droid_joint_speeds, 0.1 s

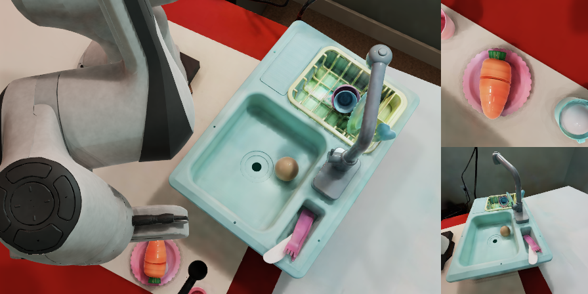R joints -46 -29 -19 -169 -15 139 51, 148 -275 225, -2 2 -100, -84 -55 1, 56. Camera 300 -257 828, -14 25 -96, 87 49 0

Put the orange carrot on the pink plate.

done
